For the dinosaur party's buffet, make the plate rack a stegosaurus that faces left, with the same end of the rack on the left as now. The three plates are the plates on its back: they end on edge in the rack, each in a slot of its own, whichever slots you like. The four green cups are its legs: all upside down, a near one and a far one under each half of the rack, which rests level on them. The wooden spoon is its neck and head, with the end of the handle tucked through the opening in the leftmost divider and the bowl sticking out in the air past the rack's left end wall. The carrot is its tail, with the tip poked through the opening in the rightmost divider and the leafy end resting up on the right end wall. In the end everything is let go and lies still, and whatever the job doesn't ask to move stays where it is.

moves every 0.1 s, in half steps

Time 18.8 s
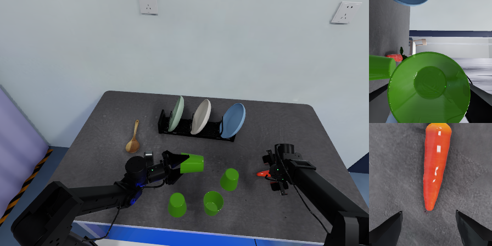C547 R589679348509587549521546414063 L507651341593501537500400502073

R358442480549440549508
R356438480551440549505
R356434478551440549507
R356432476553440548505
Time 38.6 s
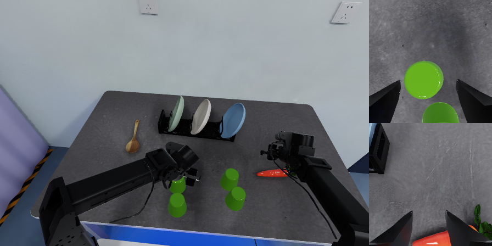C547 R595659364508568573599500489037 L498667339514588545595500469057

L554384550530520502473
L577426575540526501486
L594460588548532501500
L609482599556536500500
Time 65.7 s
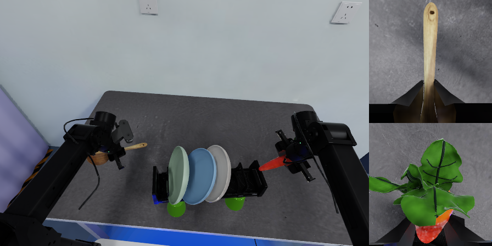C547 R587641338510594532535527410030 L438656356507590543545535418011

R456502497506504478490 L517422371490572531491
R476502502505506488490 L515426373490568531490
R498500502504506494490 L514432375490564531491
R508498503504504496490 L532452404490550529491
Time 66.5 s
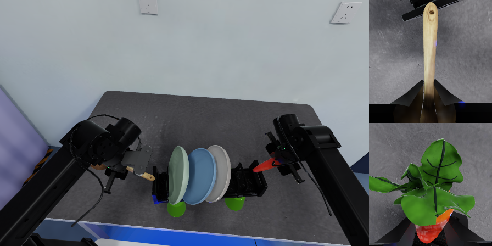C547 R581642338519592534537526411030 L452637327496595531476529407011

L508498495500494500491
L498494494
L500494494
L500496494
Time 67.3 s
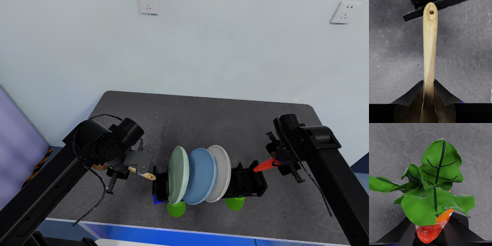C547 R582641338520592535536526411030 L453637327495595531478529407011

hold
hold
R492512501 L512510499500498502491
R484526499 L526522500498494502491
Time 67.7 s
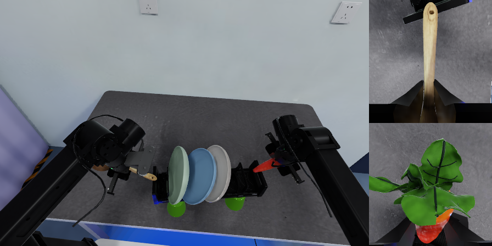C547 R581643338520592535537526411030 L455638326495595531479529407011

R476534500 L532532504496492504491
R476534500 L535536508498490504491
R476532500 L533536508498490502491
R474532500500502502490 L533538508496490498491
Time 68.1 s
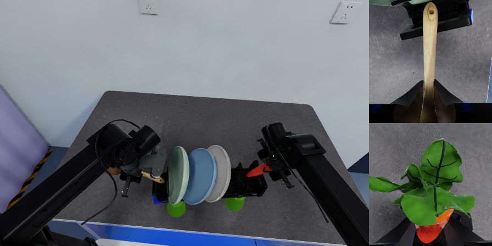C547 R576650337520592534537525411030 L461644327492596528483526405011

R472532500500502506490 L528540506493488490491
R472534500500502506490 L528540504491488483491
R474532498499502508490 L522532504491490479491
R478532496497502510490 L516524503493492478491
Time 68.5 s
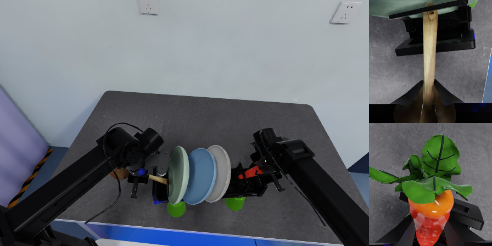C547 R572655337518591536536529411030 L465651327500598522493522403011

R484524495497500508490 L510512501495496486491
R486520495495500508490 L506504502
R488518495492500507490 L504504502
R487518493492498507490 L504504502
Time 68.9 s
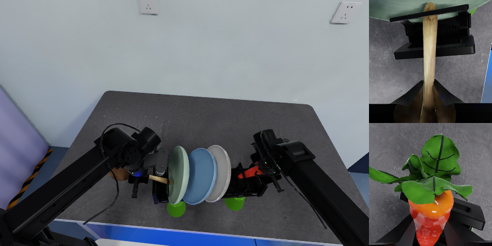C547 R572655338517591538535530411030 L466652327504598521495521402011

R487518493492498507490 L504504502
R487518493492498507490 L502504502
R487518493492498507490 L502502502
R487518493492498507490
R489518493492498507490
R489516493492498507490
R487516493492498507490
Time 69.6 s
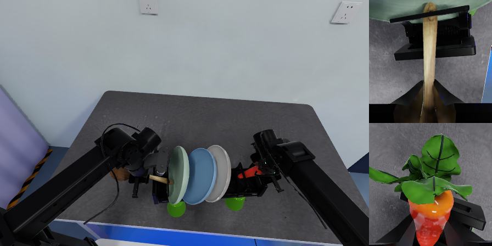C547 R572655338517591538535531411030 L466652327504598521495521402011

R487518493492498507522 L500500500500500500521
R487516493492498507522 L500500500500500500521
R491514493492498505514 L500500500500500500514
R497514486490500503500
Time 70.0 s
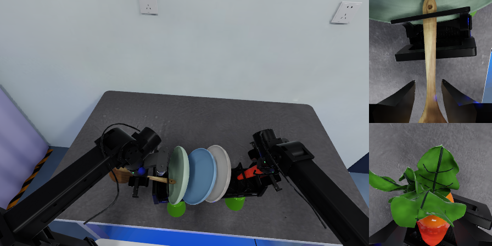C547 R570655339515591540535533412049 L466652327505598521495521402030

R497514484490500501500
R497514484490500501500
R497514484490500503500
R497516484490500503500
R497514484490498501500
R495500480490498501500 L498486496
R492488474490498501500 L497472492
R490470467490500503500 L497454488
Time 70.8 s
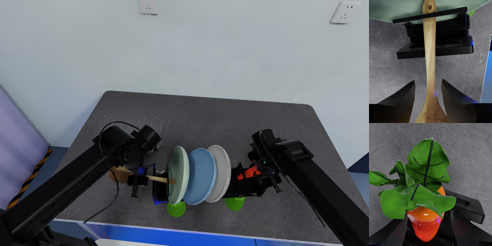C547 R570655336515593535535528411049 L466648327505598521495521402030

R492450472 L495446486
R493446480 L493450486
R495454480 L493458486
R497472486 L495476490
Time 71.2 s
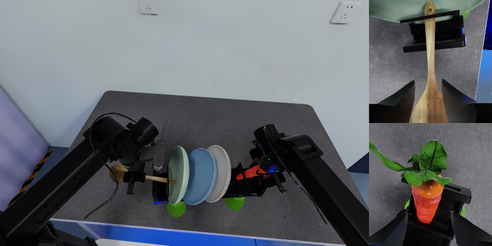C547 R568646332514593534534528410050 L465639324505598521494521402030

R500486494 L498492496
R502492498
R502492500
R502494502
R502492502
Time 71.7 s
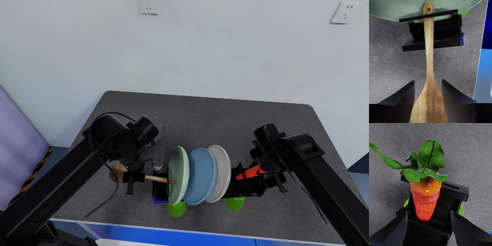C547 R568646332514593534534527410050 L465639324504598520495520402030

R502494502
hold
hold
hold
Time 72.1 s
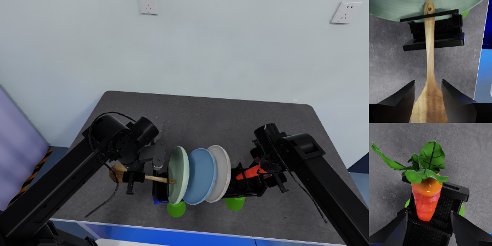C547 R568645332514593534534528410050 L465639324504598521495521402030

hold
hold
hold
hold
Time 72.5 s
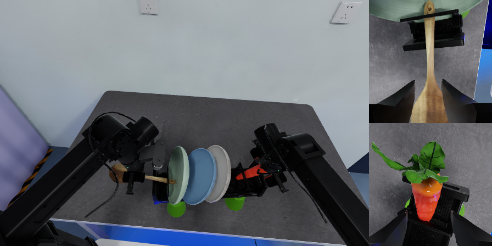C547 R568645332514593534534528410050 L465639324504598521495521402030

hold
hold
hold
hold
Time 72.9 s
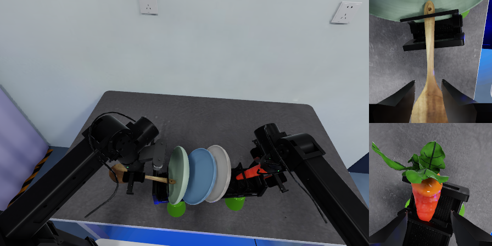C547 R568645332514593534534528410050 L465639324504598521495521402030

hold
hold
